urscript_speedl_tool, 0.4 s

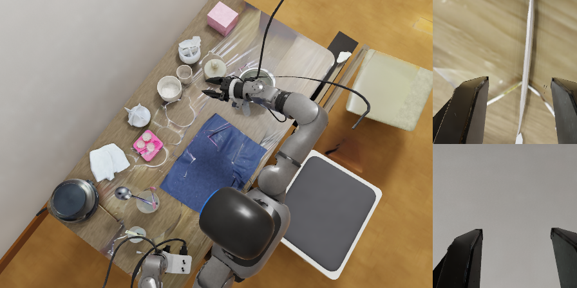R -28 973 431, -86 41 29, -33 -1 -94, 32. L -154 1121 -77, 6 100 4, -12 5 -99, 30. Camera 1202, 0 97 25, 100 0 0

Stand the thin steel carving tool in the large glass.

speedl(in_tool([0.000, 0.000, 0.000, 0.00, 0.00, 0.00]), a=5) # right
rq_move(154) # right
speedl(in_tool([0.002, -0.001, 0.007, -0.08, -0.05, 0.09]), a=5) # left
rq_move(161) # left
